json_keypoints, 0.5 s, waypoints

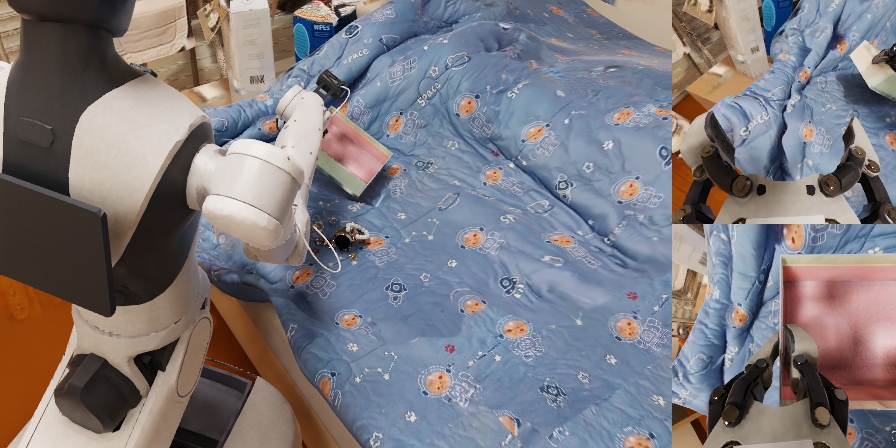R 628 -46 137, 74 24 -63, -10 -89 -45, 2. L 456 230 216, 95 -17 -25, -17 -99 3, 126. Camera -601 -613 1041, 68 28 -67, 38 -93 0
{"right": {"points": [539.2, -74.7, 213.0, 628.6, -36.0, 142.1, 626.5, -55.1, 132.3]}, "left": {"points": [341.7, 250.3, 245.3, 443.9, 158.0, 217.8, 468.4, 302.0, 213.4]}}

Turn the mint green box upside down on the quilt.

{"right": {"points": [527.6, -108.2, 243.0, 616.8, -44.0, 193.8, 616.1, -57.5, 179.0]}}
